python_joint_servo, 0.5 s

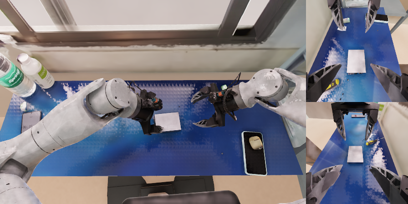R joints -10 -14 -15 -110 44 5 48, 327 -144 101, -1 71 -70, 100 1 0, 78. L joints 46 -44 -28 -117 -19 52 -49, 318 -14 96, 1 -57 -82, -100 -2 0, 78. Camera 99 26 794, 37 -2 -93, -6 -100 0
right.servo_j([-0.170, -0.247, -0.268, -1.923, 0.770, 0.082, 0.833])
right.gripper.move(0.078)
left.servo_j([0.797, -0.774, -0.493, -2.043, -0.338, 0.910, -0.861])
left.gripper.move(0.078)

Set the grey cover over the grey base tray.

right.gripper.move(0.079)
left.servo_j([0.761, -0.730, -0.477, -2.064, -0.394, 0.898, -0.844])
left.gripper.move(0.079)
